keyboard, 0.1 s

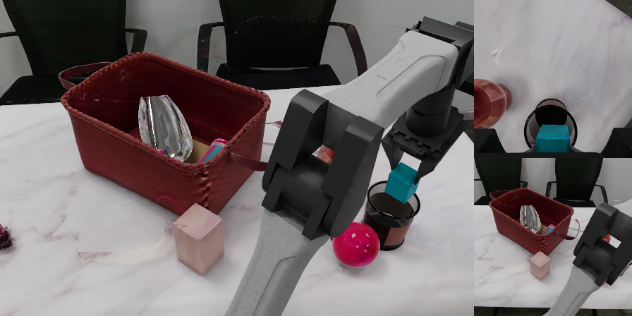R 279 509 520, 24 94 24, 71 0 -71, 37. Camera 675, 0 68 74, 100 0 0

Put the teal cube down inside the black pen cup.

> a1 f15 w1 j1 x37
